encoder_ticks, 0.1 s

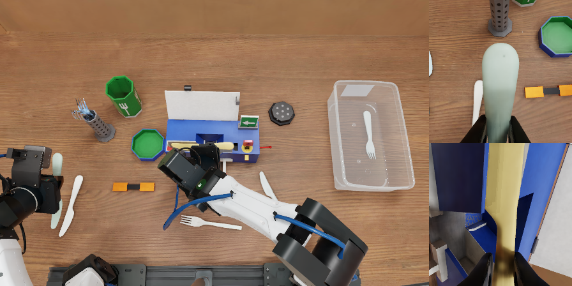R joints 53 100 58 -21 44 -50, 325 -16 97, 75 -15 -64, 66 11 75, 17. L joints 36 52 57 -65 23 35, 212 323 212, 57 -6 -82, -9 -100 0, 17. Camera 53 -32 861, 35 1 -94, -1 -100 -1
2656,3180,2708,1813,2550,1473,17,2462,2645,2698,1307,2304,2450,17

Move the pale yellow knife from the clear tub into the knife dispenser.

2663,3209,2698,1842,2556,1488,11,2462,2645,2698,1307,2304,2450,10
